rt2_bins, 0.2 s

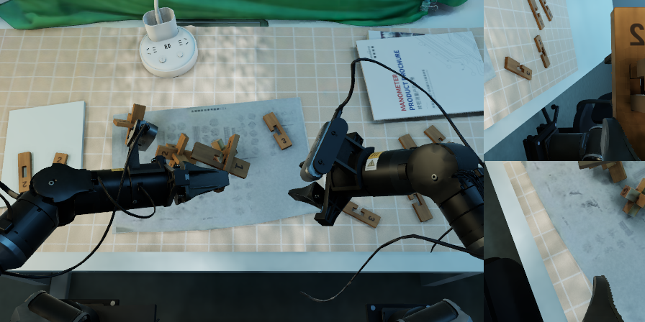R 206 -91 238, 19 61 -77, 92 -38 -7, 44. L 196 41 260, 23 -91 -34, -18 -38 91, 25. Camera -21 -4 855, 38 1 -92, 2 -100 0

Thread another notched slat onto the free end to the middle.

0 132 103 113 121 132 112 142 141 127 129 156 83 124 255
